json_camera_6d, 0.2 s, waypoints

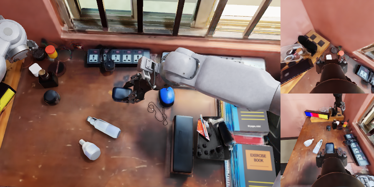R -62 3 921, -60 25 76, 11 -91 39, 50. L -453 -153 988, -27 1 96, 80 -56 23, 70. Camera 989, 0 -39 -92
{"right": {"position": [-0.062, 0.003, 0.921], "rotation": [-0.791, -0.318, -0.523, 0.109, -0.914, 0.391], "gripper": 0.050}, "left": {"position": [-0.453, -0.153, 0.988], "rotation": [-0.537, -0.831, -0.142, 0.799, -0.556, 0.230], "gripper": 0.070}}

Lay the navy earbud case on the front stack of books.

{"right": {"position": [-0.040, -0.003, 0.920], "rotation": [-0.778, -0.341, -0.528, 0.135, -0.911, 0.390], "gripper": 0.037}, "left": {"position": [-0.453, -0.153, 0.988], "rotation": [-0.536, -0.832, -0.141, 0.800, -0.554, 0.231], "gripper": 0.070}}
